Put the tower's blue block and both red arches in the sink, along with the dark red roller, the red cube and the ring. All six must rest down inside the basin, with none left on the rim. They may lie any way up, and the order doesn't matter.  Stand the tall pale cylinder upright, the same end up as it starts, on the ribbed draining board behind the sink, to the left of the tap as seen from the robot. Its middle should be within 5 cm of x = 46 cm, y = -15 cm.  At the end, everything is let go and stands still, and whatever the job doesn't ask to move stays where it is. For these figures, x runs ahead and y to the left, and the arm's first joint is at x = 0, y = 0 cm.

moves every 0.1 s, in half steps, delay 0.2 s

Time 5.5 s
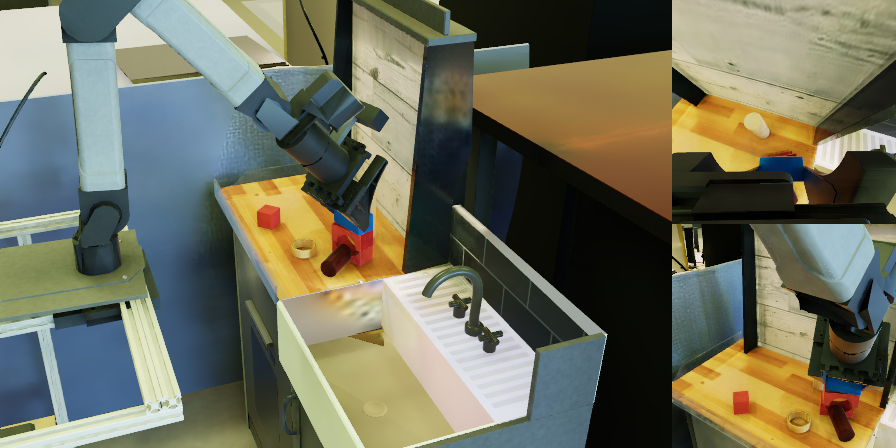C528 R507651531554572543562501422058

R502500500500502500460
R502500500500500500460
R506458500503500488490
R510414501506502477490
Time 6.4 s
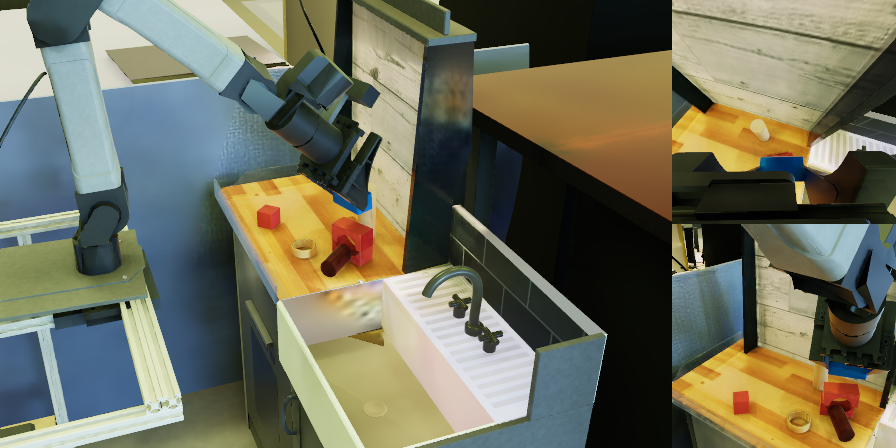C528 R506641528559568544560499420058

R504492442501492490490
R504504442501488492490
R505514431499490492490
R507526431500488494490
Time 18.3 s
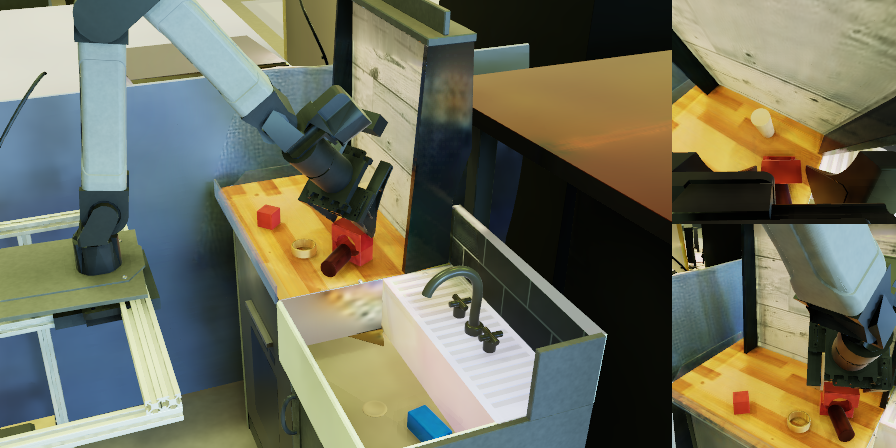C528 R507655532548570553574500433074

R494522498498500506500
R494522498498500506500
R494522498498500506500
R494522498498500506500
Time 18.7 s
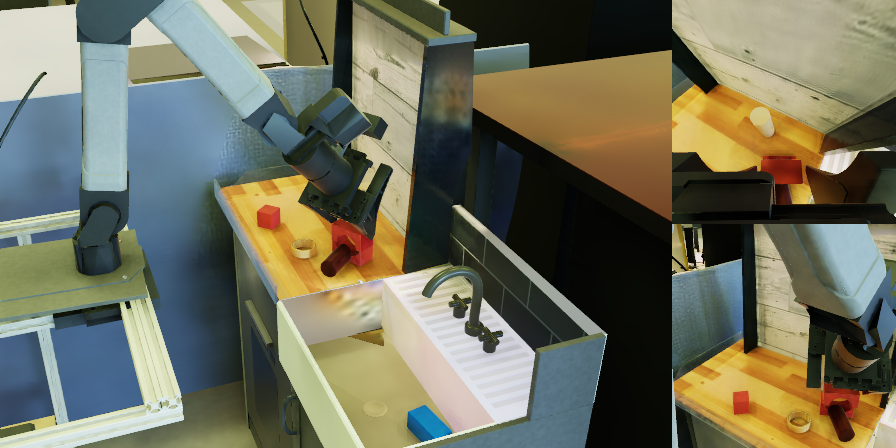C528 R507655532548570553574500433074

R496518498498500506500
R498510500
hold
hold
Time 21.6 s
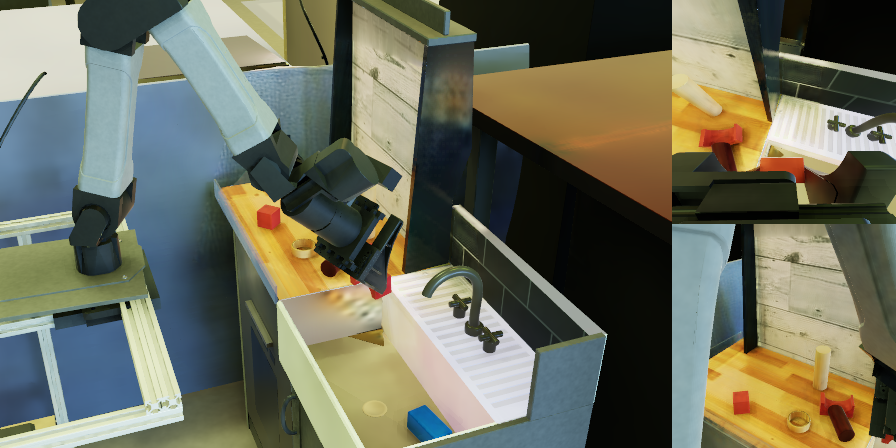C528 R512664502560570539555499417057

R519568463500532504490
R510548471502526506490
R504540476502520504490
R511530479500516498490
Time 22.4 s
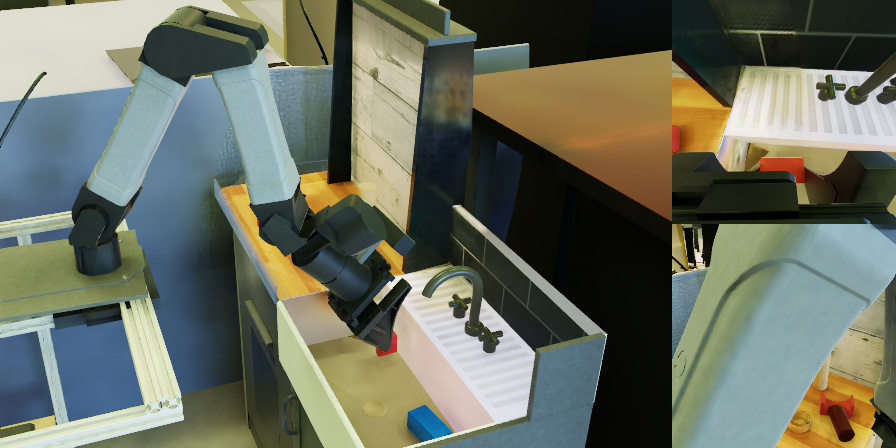C528 R515683497563573528539501408057

R507514489500506498490
R509510489500506496490
R511510489500506496490
R511510489500506496490
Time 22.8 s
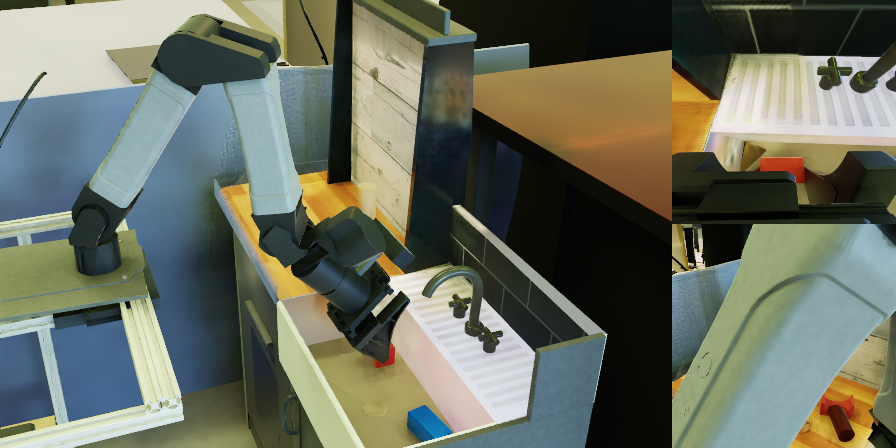C528 R515686497563573526537502407057

R509504491500506496490
R511498491
R511492491
R509494491
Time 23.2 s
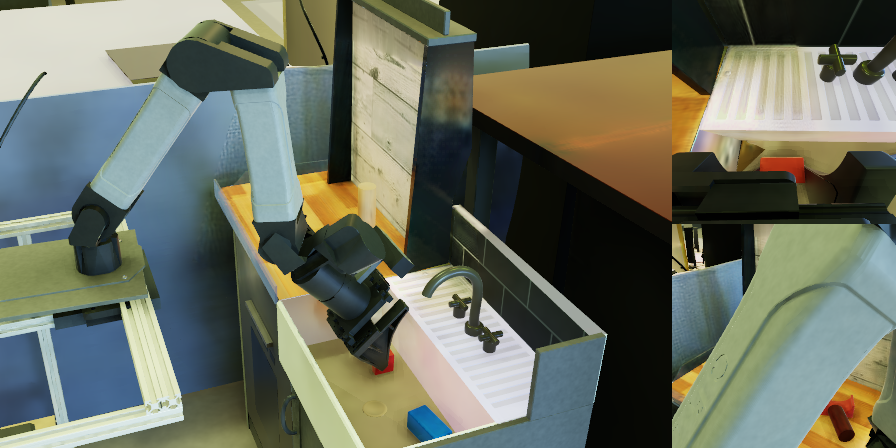C528 R515688496563573525535502406057

R510492493
R510494493
R508494493
R506496494
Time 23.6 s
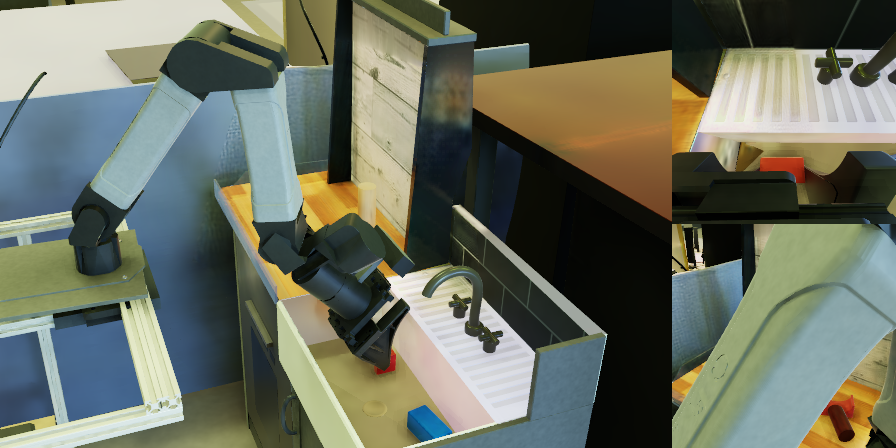C528 R515688496564573525535501406057

R504496494
R504496496
R504498498
R504498498
hold
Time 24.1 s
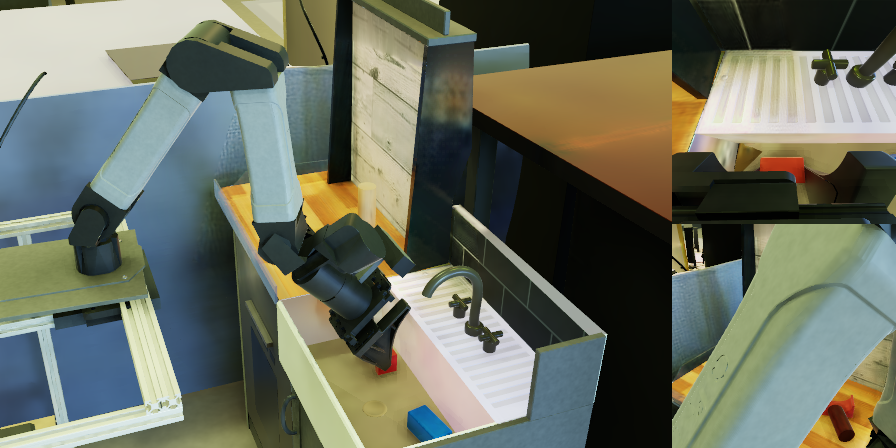C528 R516688496565572524534501406057

hold
hold
hold
R500500500500498500518
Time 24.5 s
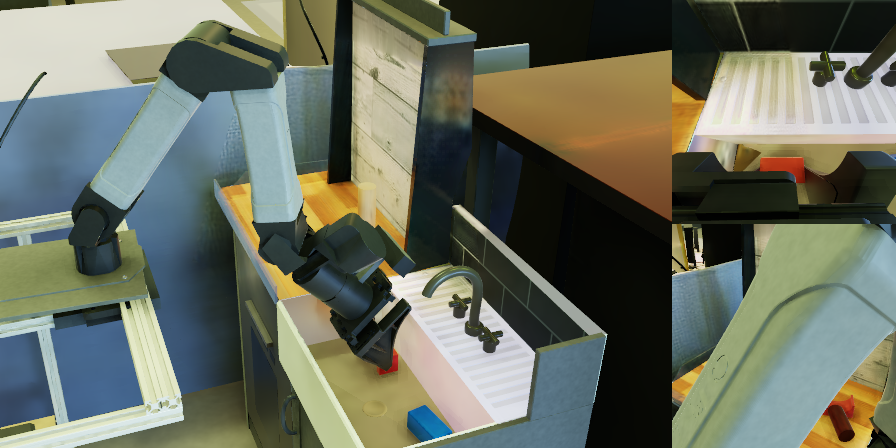C528 R516687495565572524534501406057

R500500502500498500518
R516460499499498492517
R532422496499498484500
R530382498499492484500
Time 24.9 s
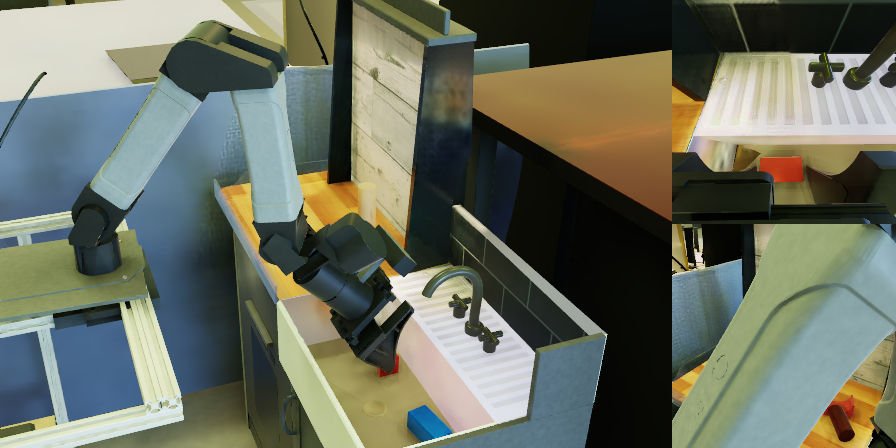C528 R516687495565572524534501406075

R528354502499486484500
R513350513499470488500
R504356524499456488500
R487378541501448488500
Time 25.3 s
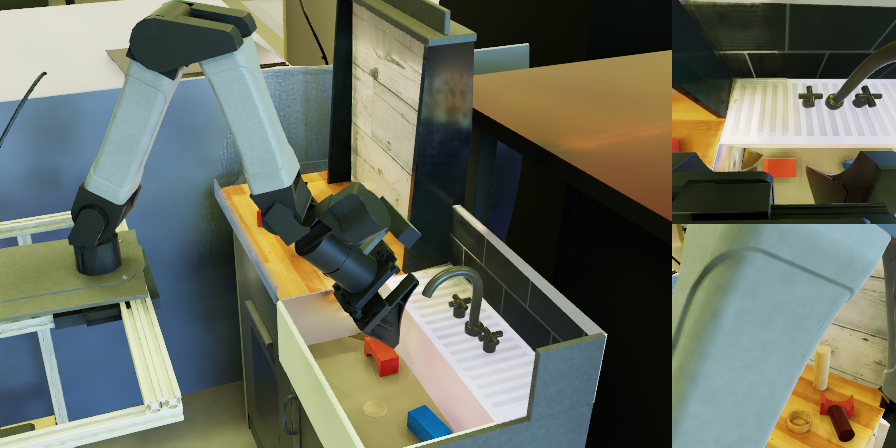C528 R517670495564572526537501407075

R478394554501444488500
R463426567501442490486
R459448575499442488486
R471464566499454488500
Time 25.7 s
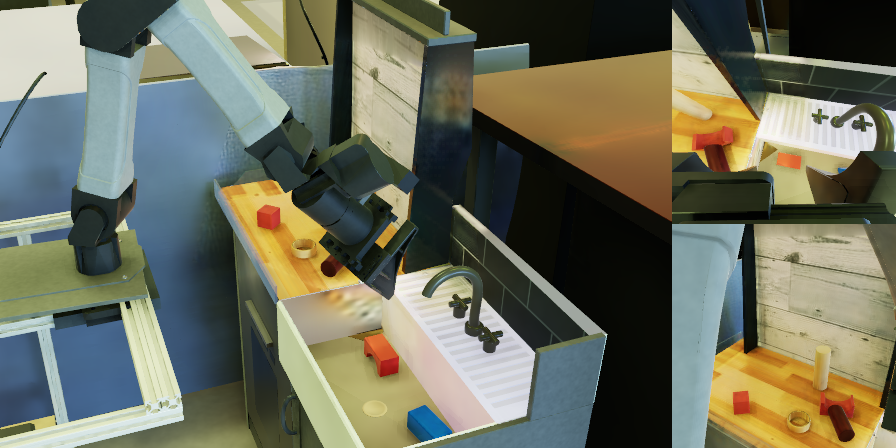C528 R512656499555573541556504417063

R461476573501454490500
R449488572502456494500
R443494572502458498500
R443500566502464500500
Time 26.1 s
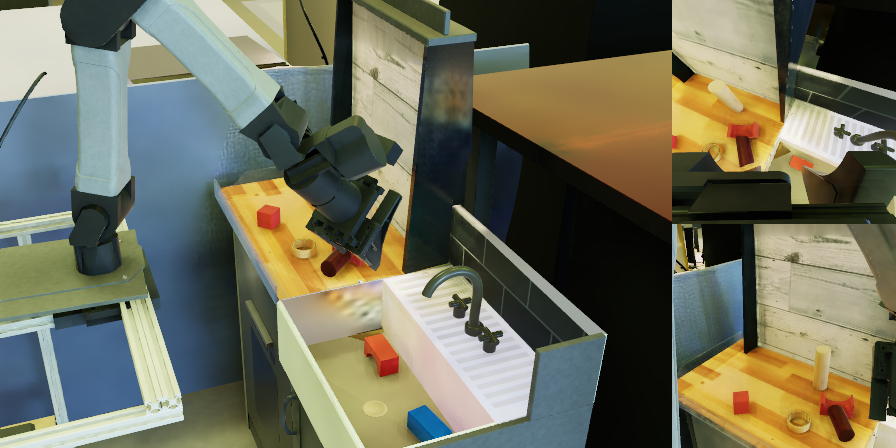C528 R508652508548572551572501431061

R448500558502470498500
R452500552502476498500
R455500545502478500500
R459500539502482502500
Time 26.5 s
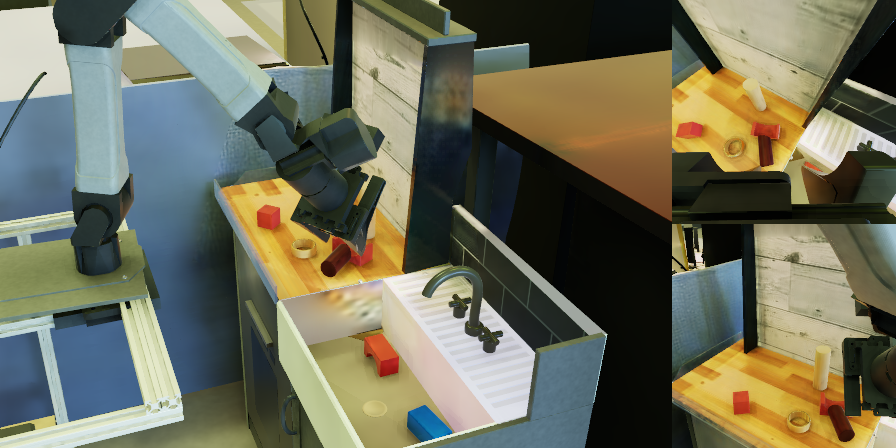C528 R502652516540572557581501441061

R462500535502484502500
R462500533502486500500
R464502531502486500500
R464502529502486502500
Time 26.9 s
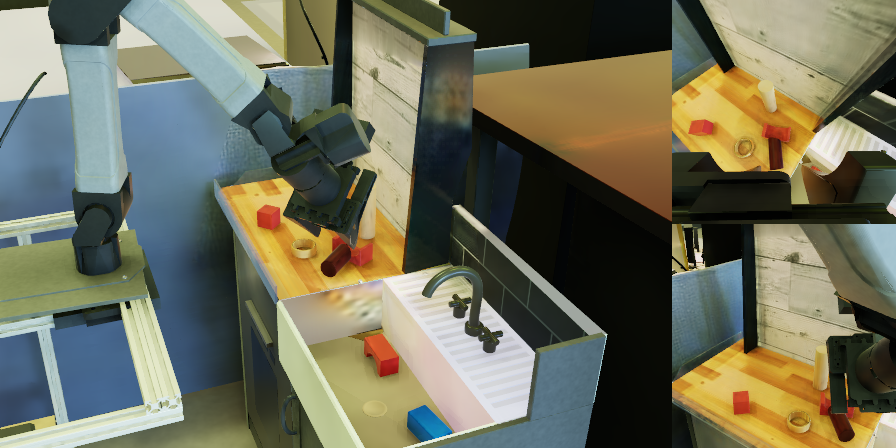C528 R500652519537572559584501445061

R466500528502486502500
R470500524502488500500
R473500520502490500500
R475502516502490500500
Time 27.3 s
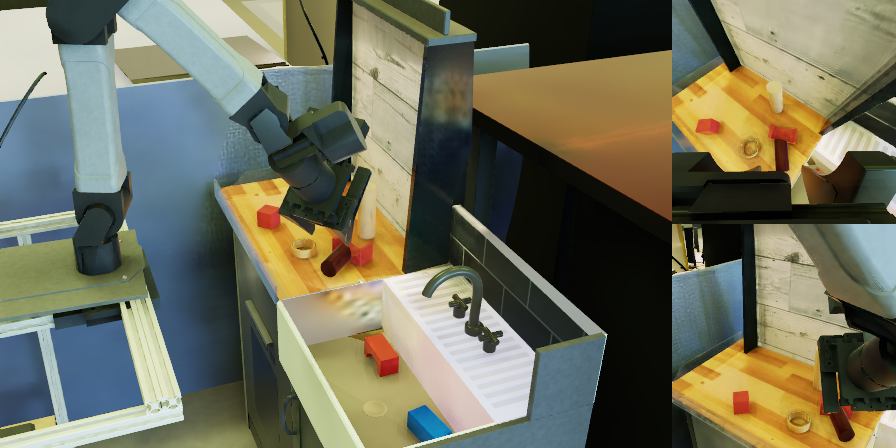C528 R498652521535572560585502448061

R475502516502490500500
R475502516502492500500
R475502516502492502500
R483500513502494500500
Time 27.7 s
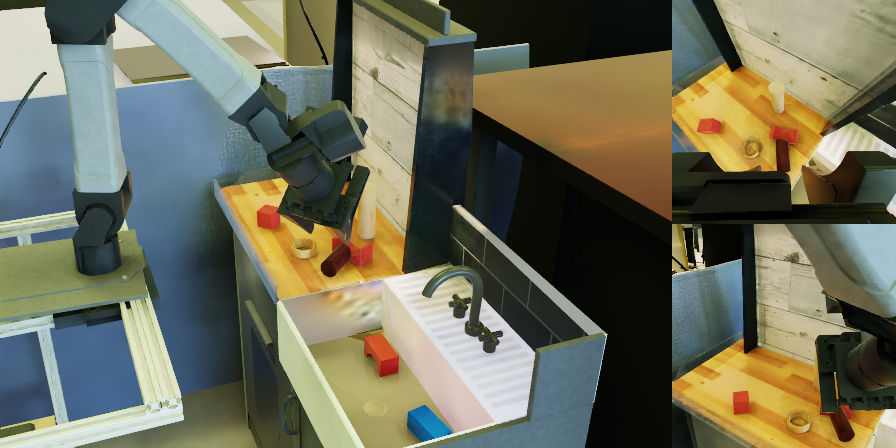C528 R497652522535572560586501449061

R491498509
R492498505
hold
hold
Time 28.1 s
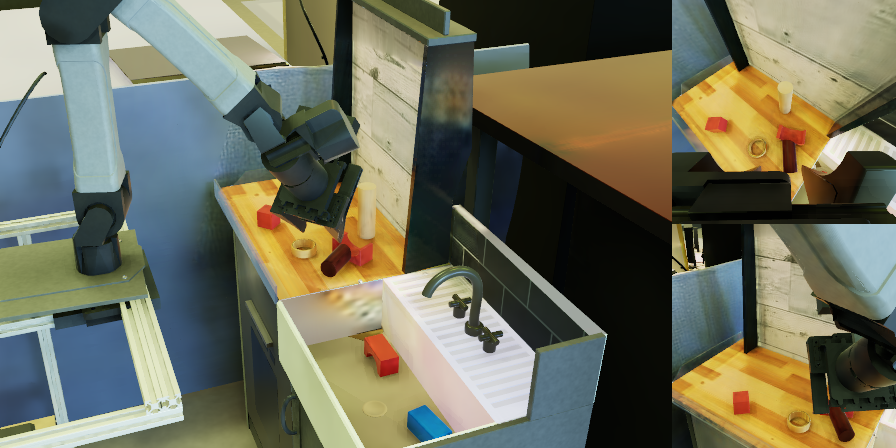C528 R495652523533572561587502451061

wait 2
R516520501500498502500
R528536502
R536544503
R530542502
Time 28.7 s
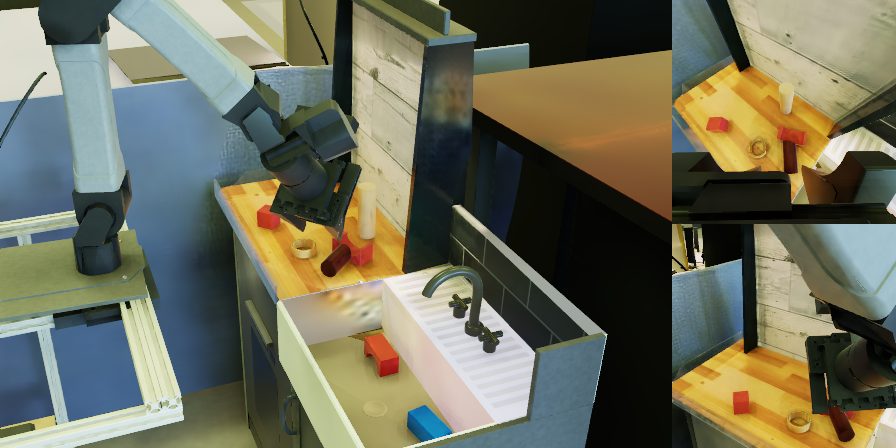C528 R496654524533571562587502452061

R528530502
R524526502
R516526501
R510528501
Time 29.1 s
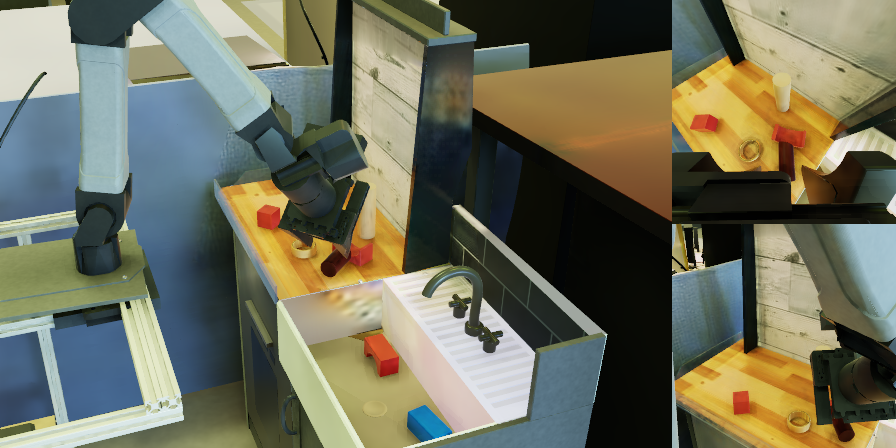C528 R498660524533571562588502452061

R506528500
R502530500
R498534500
R496532500
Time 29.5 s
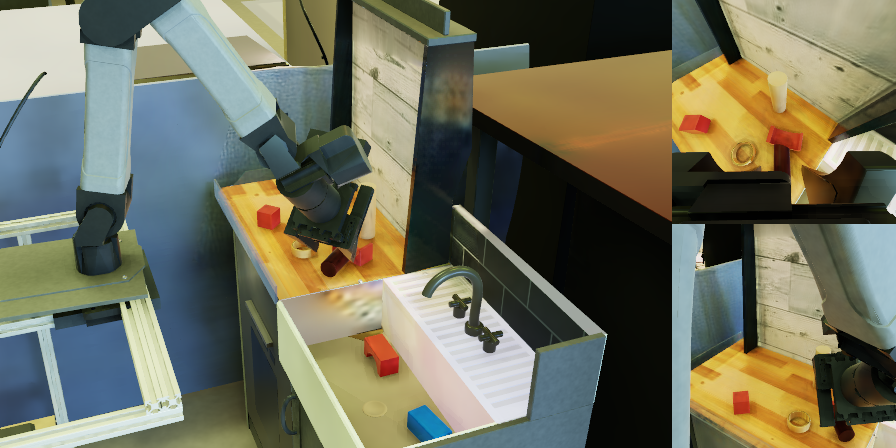C528 R500662524534571562588500452061

R494528500500500506500
R496522500
R496518500
R496518498
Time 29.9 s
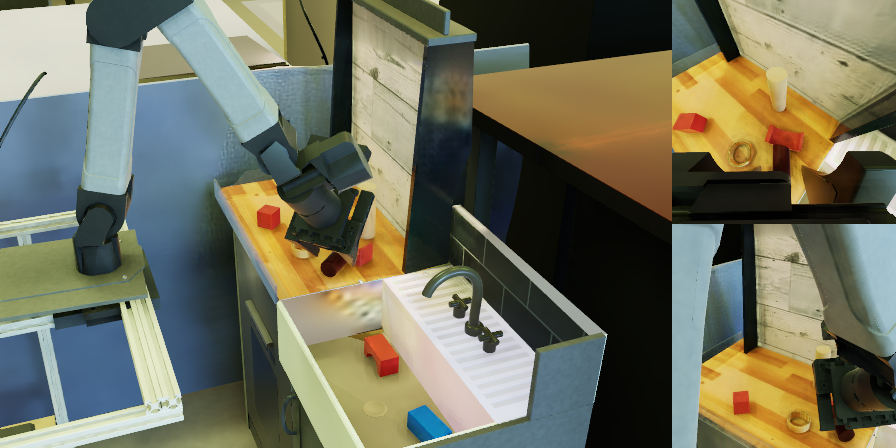C528 R500663524534571562588500452061

R496518498
R496514498
R500508498
hold
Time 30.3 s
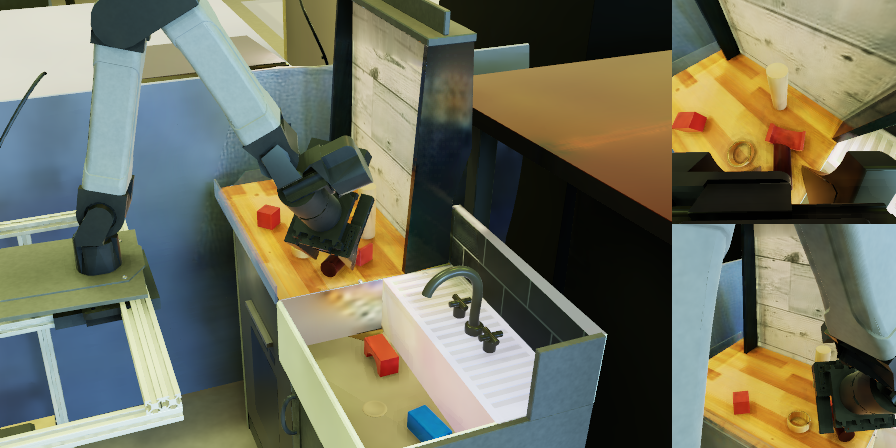C528 R500665524532571562588502452061

hold
hold
hold
hold
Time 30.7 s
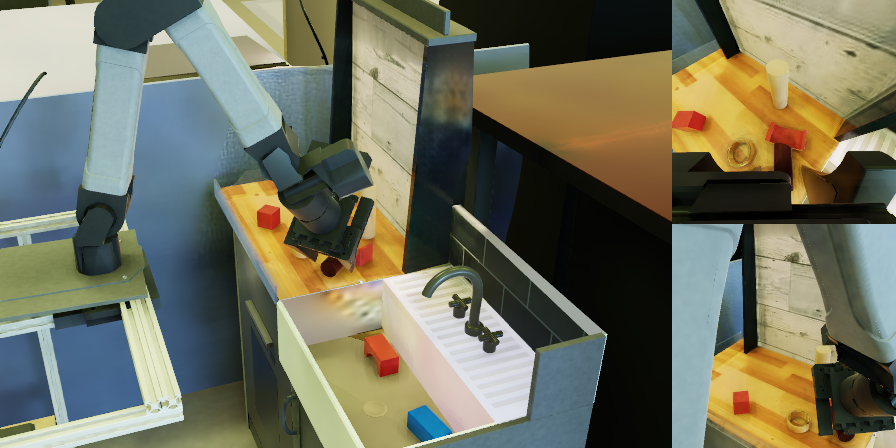C528 R499666524532571562588503452061

R502498498500500500460
R502498500500500500460
R502498500500500500460
R502498500500500500474
R502498500500500500476
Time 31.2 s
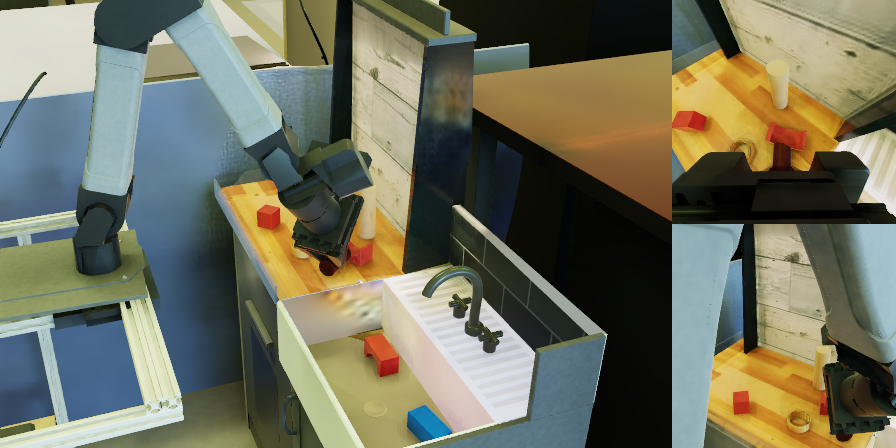C528 R499666524532571562588503452025

R502498500500500500476
R502498500500500500476
R504456500499500490490
R506416502501500482490
R512394493501504480490
R517394485499508482490
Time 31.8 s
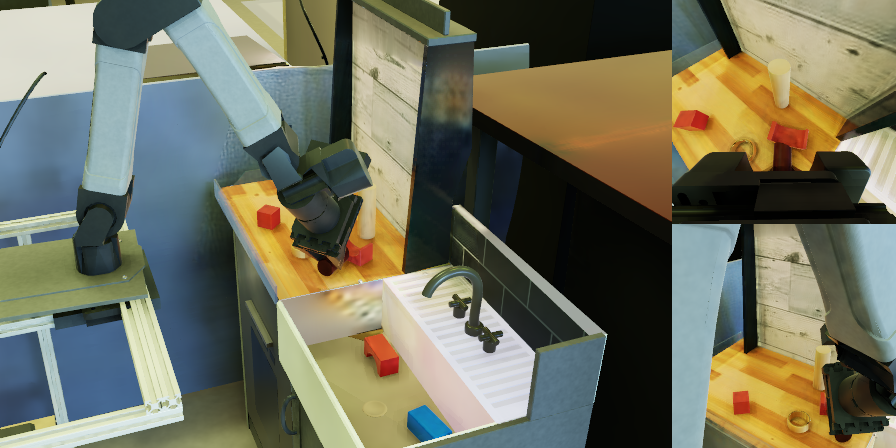C528 R498663524531572562588503452025

R518436473499510490490
R531464460499514490490
R538490439499522492490
R539504429498524494490
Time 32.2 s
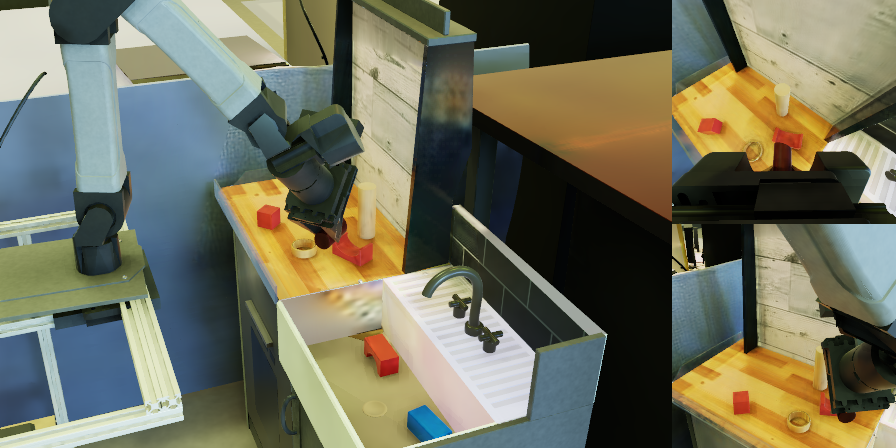C528 R499653522536570561586500450025

R537512431498524496490
R533516427498526498490
R537510421498528498490
R538508413498532498490
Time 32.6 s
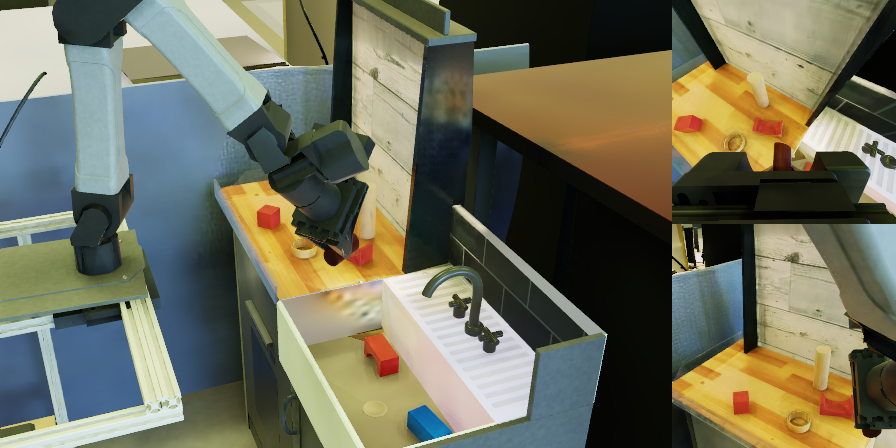C528 R503656512544570557580499440025

R540510411498534498490
R540510409498536500490
R536512413498536502490
R534522415498538502490
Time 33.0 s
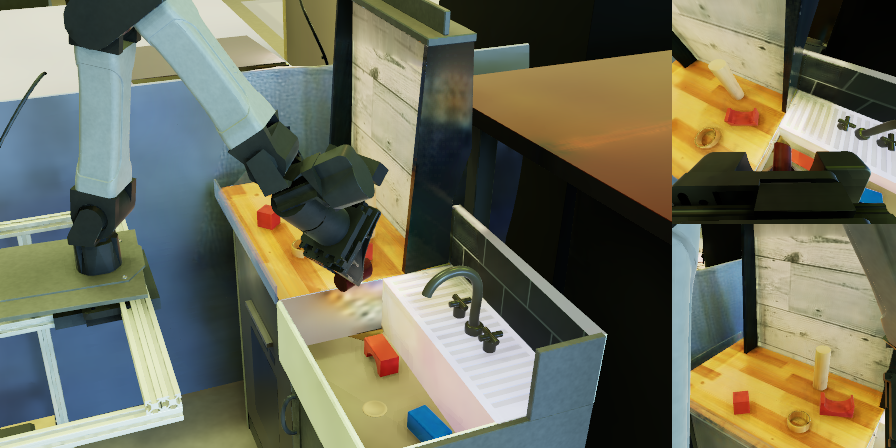C528 R507659499551570550569500428025

R534532417498538500490
R527538424498536504490
R520552436500536506490
R522560446498536504490
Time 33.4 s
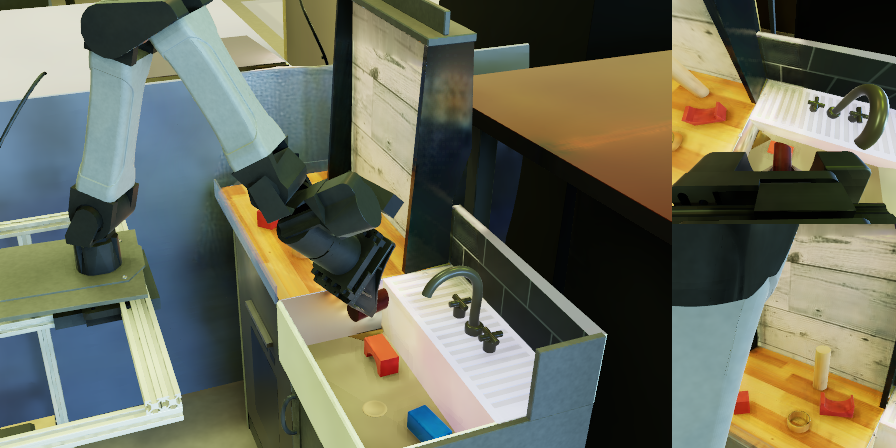C528 R511666487558571541557501418025

R517566455500534504490
R504550468500528506490
R496546476501524508490
R497542482500520506490
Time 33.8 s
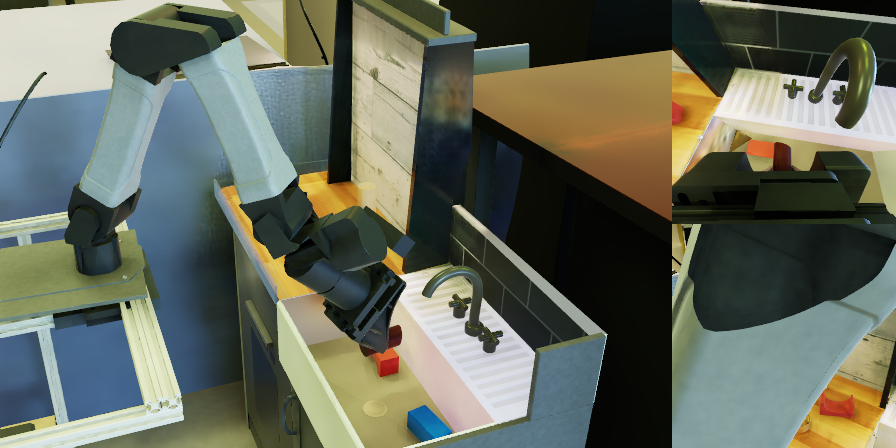C528 R514675482563570533546500411025

R493546486500518506490
R489542491503516508490
R489534493500514506490
R491530493500512506490
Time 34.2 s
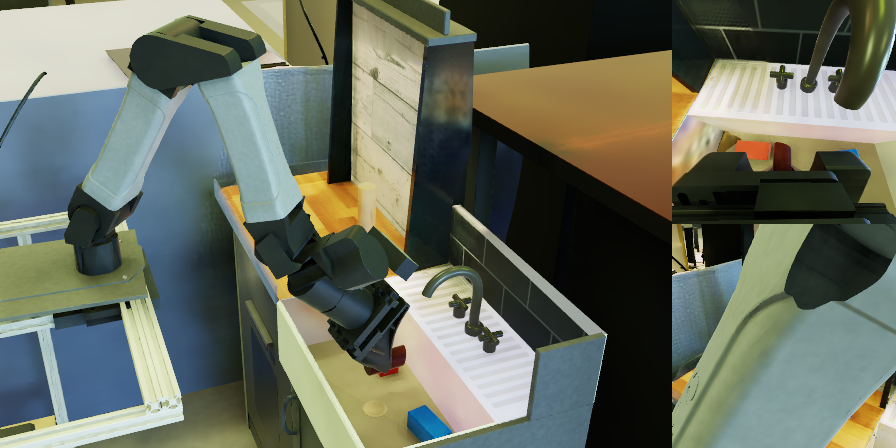C528 R516681480565570529541500409025

R491528493500510506490
R492526495500510506490
R496522494500510504490
R497520492498510502490
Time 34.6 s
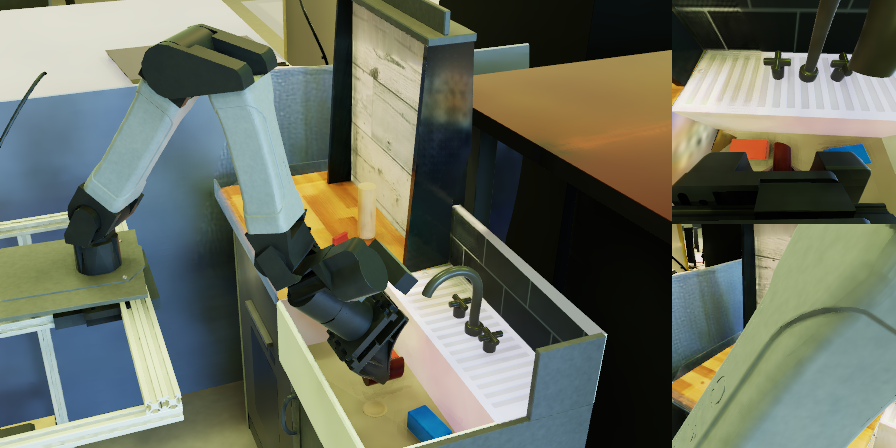C528 R515685480564571528539502408025

R497514492498510502490
R496510494498508502490
R496506494500508502490
R494506494500506504490
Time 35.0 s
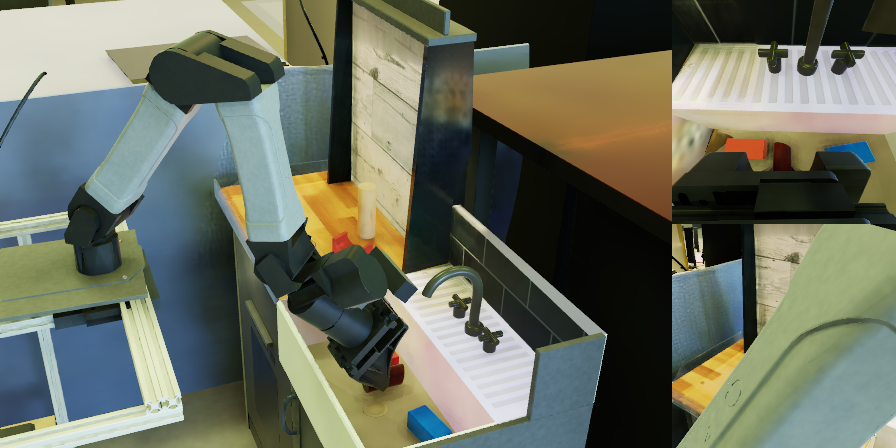C528 R515687479565571527537501407025

R492506495500506504490
R494506496500506504490
R494506498500506504490
R494506498
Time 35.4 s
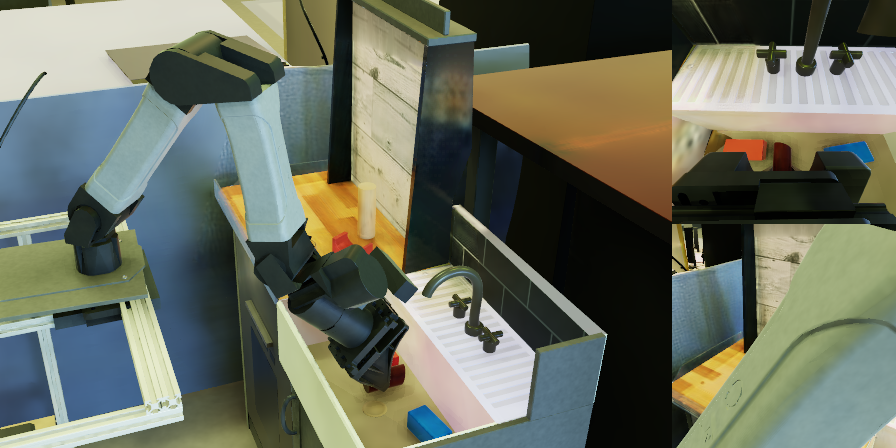C528 R516687479565571526536501407025

R494504498
R496502498
hold
hold
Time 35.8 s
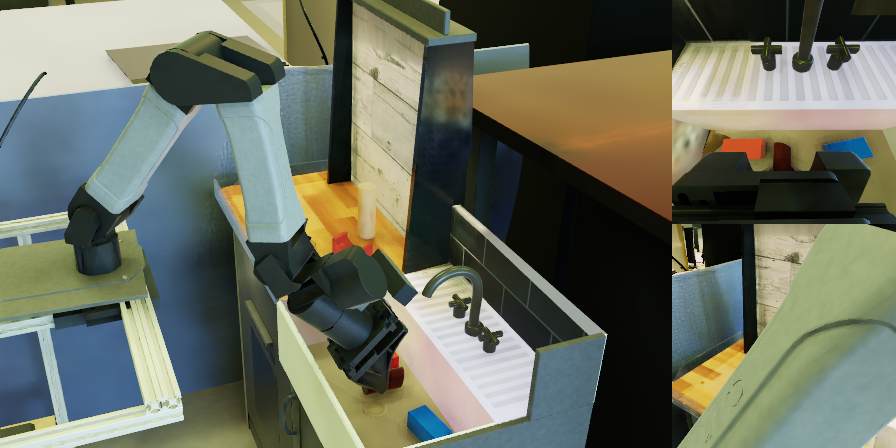C528 R515688479565572525534502406025

hold
R500500502500498500518
R500500502500498500518
R500500500500500500517
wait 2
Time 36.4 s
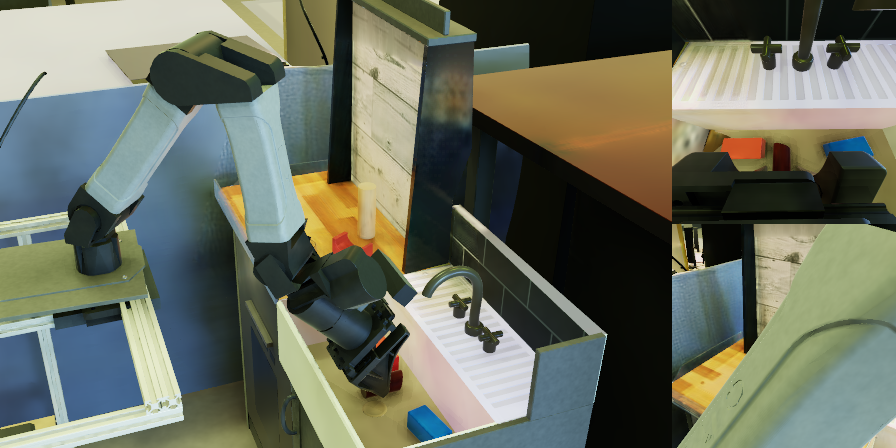C528 R515688479565572525534502406044

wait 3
R516460495495500490500
R531422488493498482500
R530384492493498482500
R532354496493498482500
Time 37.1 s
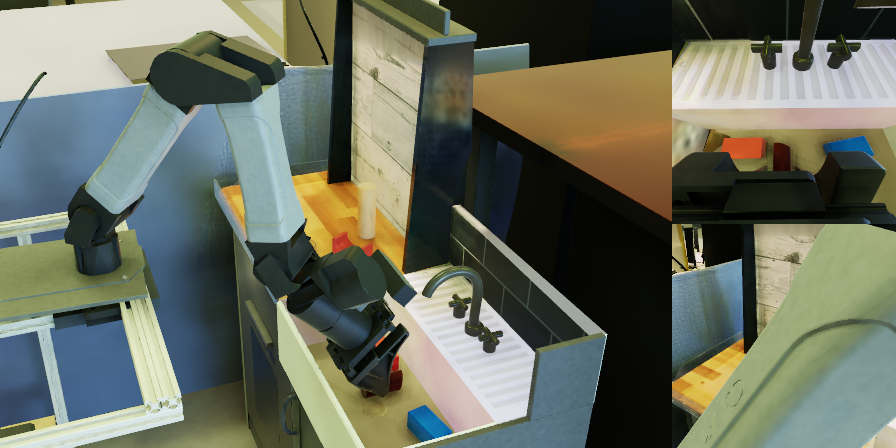C528 R514686479564573525534502406042

R521350515493492488500
R514358531493486492500
R515380549491480493500
R520394555489478489500
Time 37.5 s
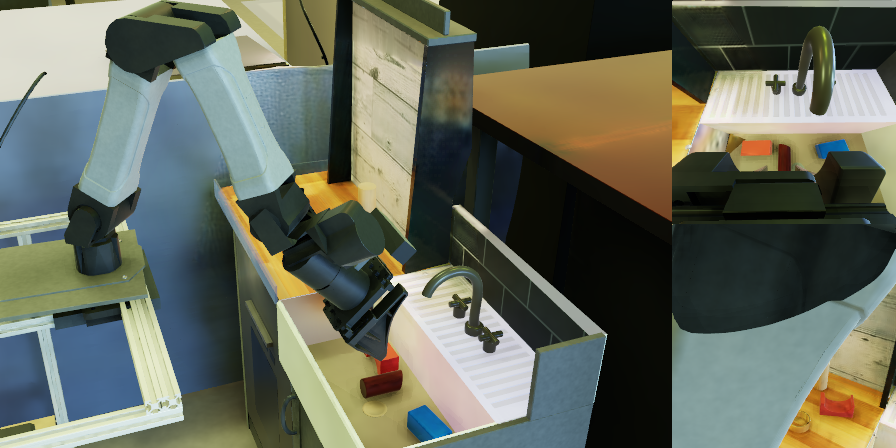C528 R512669482561574527536504407042

R518414553489480491500
R510432557489480493532
R510440563489480493532
R509442568489480493519
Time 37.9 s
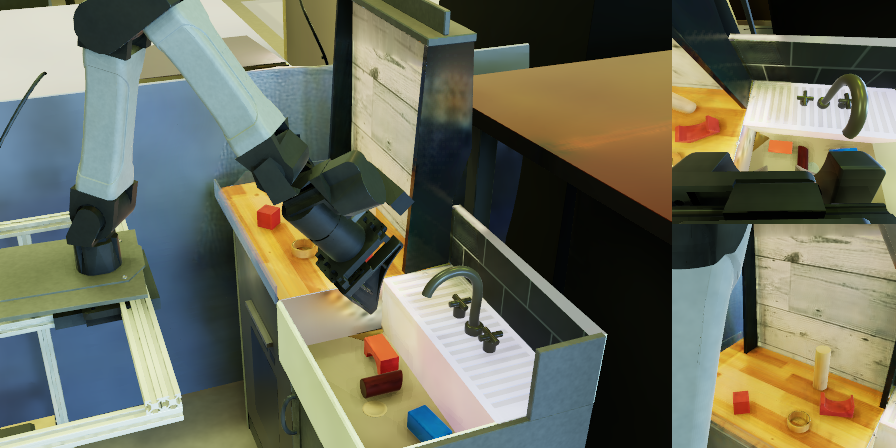C528 R509660492555577533546505411055

R507448572489480493500
R507454574492480495500
R505458574492482495500
R505460576494484494500
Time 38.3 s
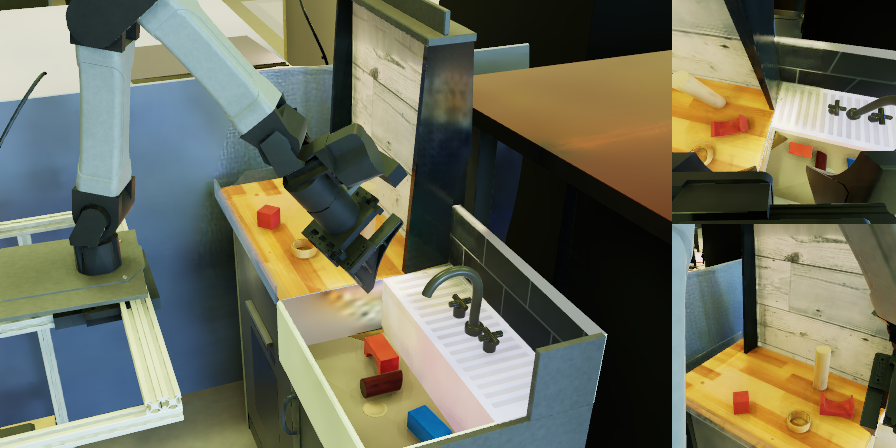C528 R506658505547580537557504418075

R507458576493486492500
R509458572495488492500
R516458551497494490500
R519458543499498488500
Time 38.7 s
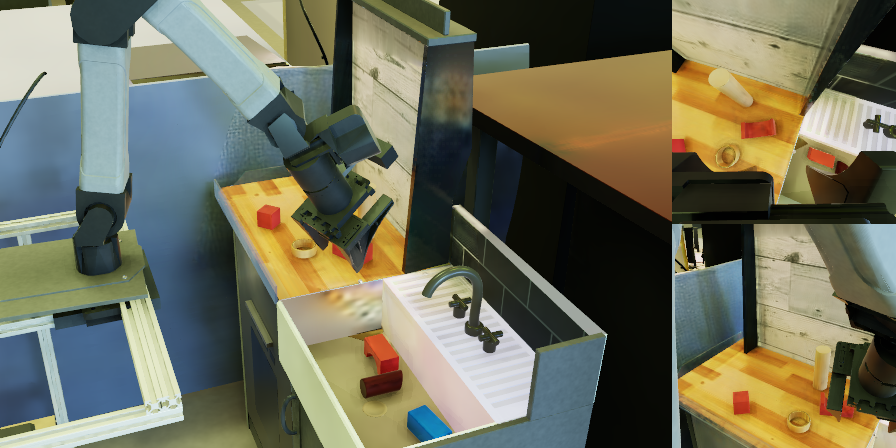C528 R501658518538584539566505425075

R519460539499500488500
R519458541499500488500
R519458537501500488500
R522458531501502488500
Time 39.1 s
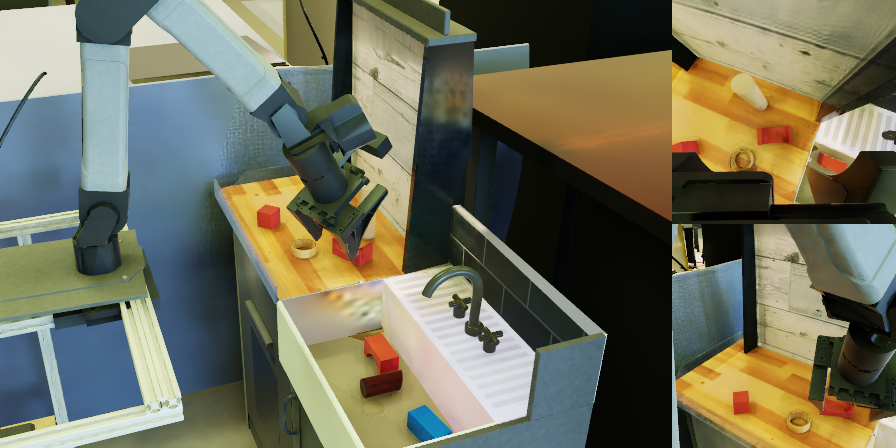C528 R500658524536585539568504427075

R524458528501502488500
R524458528501500488500
R522460527503500488500
R520462527503500488500
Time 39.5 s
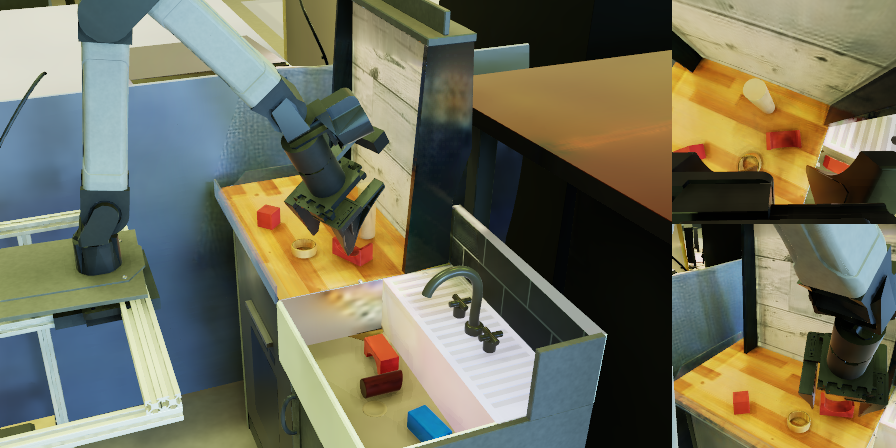C528 R499658528535585538568504427075

R520462525503500488500
R521462521503500488500
R525462514503500488500
R525462512503500488500
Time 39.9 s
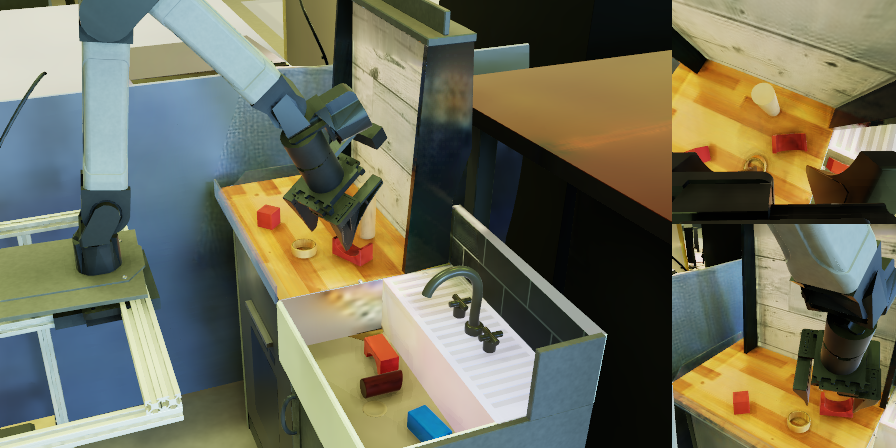C528 R498658530535586538569504428075

R525462512503500486500
R527462512503500486500
R523466510503500488500
R517476507501500492500
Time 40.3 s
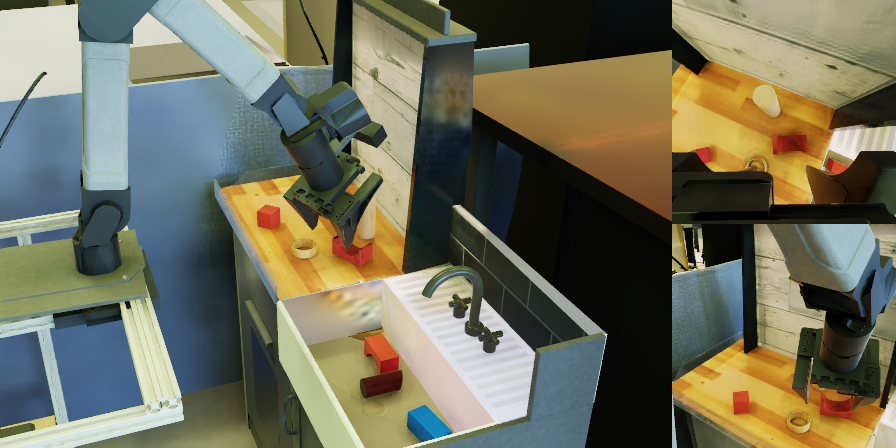C528 R499656531536585538569503427075

R506490504
hold
hold
hold
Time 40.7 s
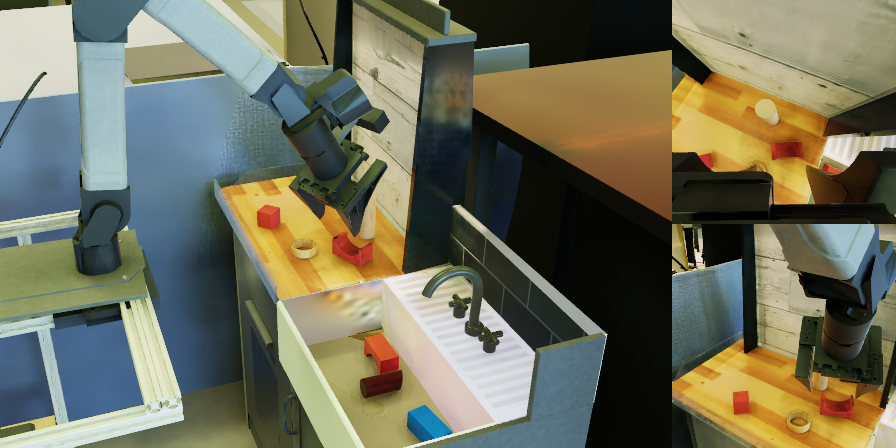C528 R501653532539583539569501428075

hold
R508522503500496500500
R517538507500492500500
R510544505500492504500
R502556502497492508500
R504552504498494506500
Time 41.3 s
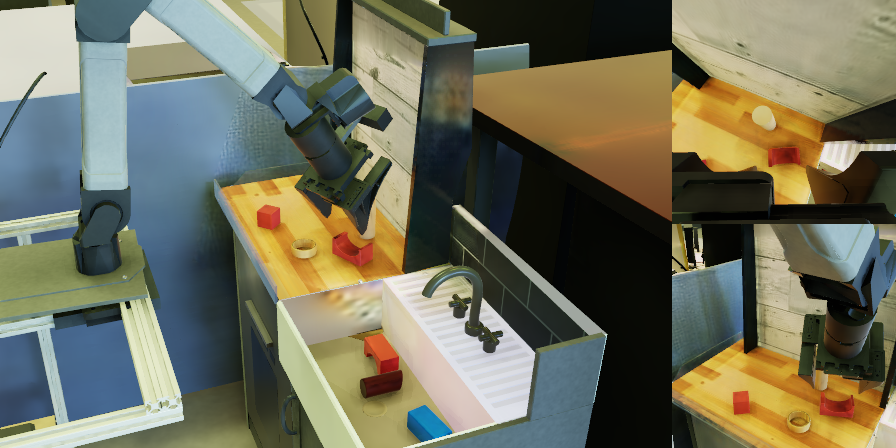C528 R504655533541582540569500428075

R504550504500494506500
R500546502499494508500
R498542502498494506500
R500538502500494506500
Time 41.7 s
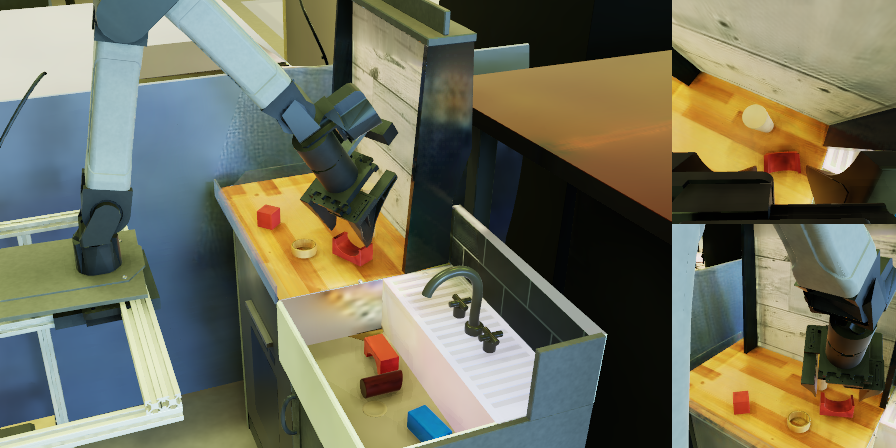C528 R506660533541582539570500428075

R500536502500494504500
R498538502500494506500
R498538502500494506500
R494534500501496508500
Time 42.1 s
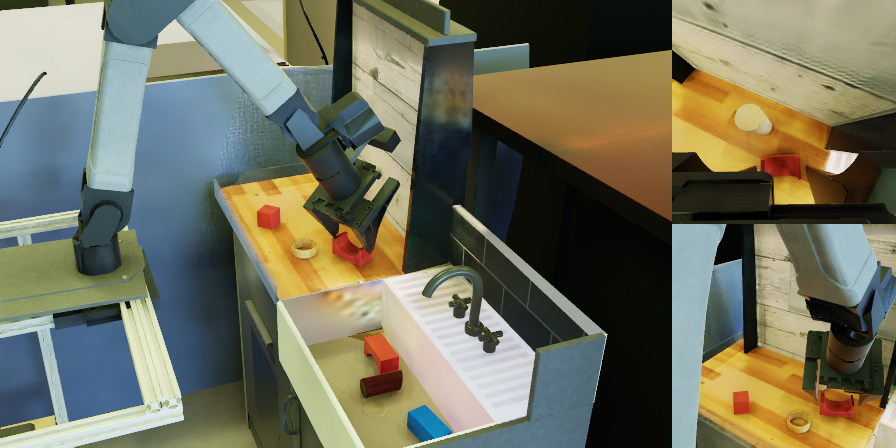C528 R508662533542582540570499428075

R492526501500496506500
R494520500500496506500
R494522500500496506500
R492520501500496506500
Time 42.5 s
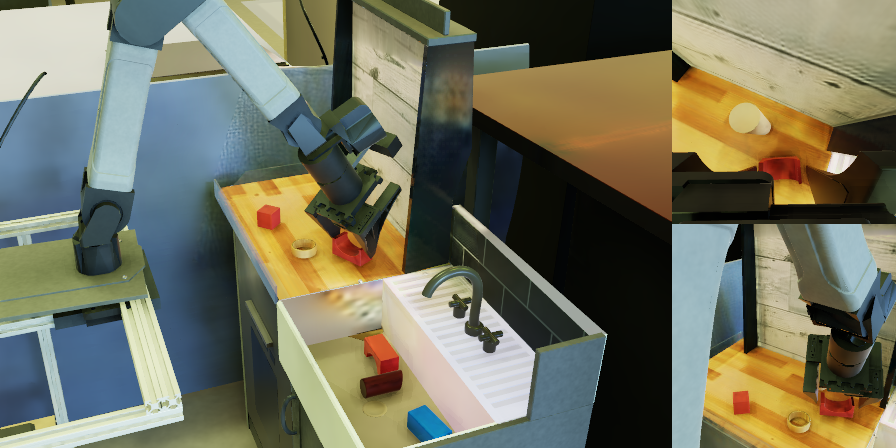C528 R508664534541582540570499429075

R492522501500496506500
R492518501500496506500
R496512500
R498504500
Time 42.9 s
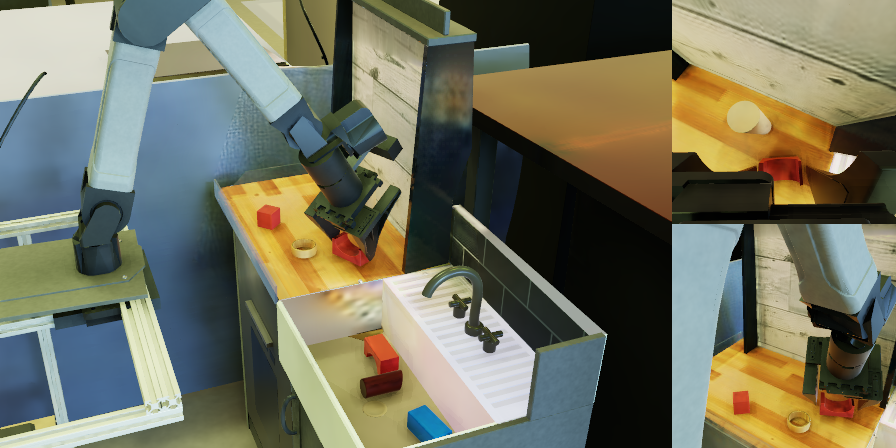C528 R507666534539583540571501429075

hold
hold
hold
hold
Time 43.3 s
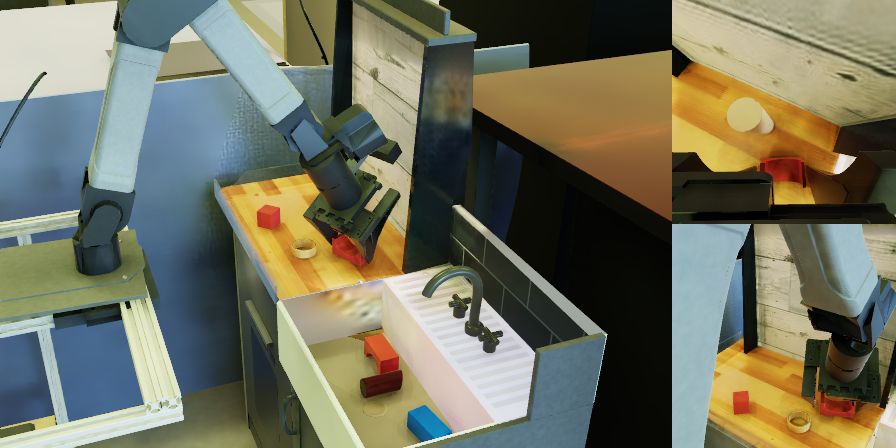C528 R507666534538583541572502430075

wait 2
R500500498500500500460
R500500500500500500460
R500500500500500500460
R500500500500500500460
